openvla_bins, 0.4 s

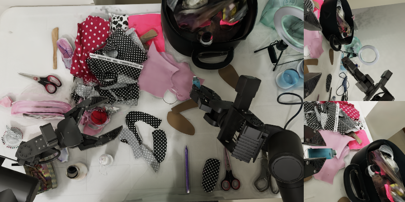R 140 -32 894, -34 -48 80, 90 7 43, 24. L -98 32 841, 88 -41 25, 46 87 -17, 84. Camera 1029, 0 -19 -98

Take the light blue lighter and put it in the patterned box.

46 147 106 128 77 89 47 128 128 128 128 128 128 199
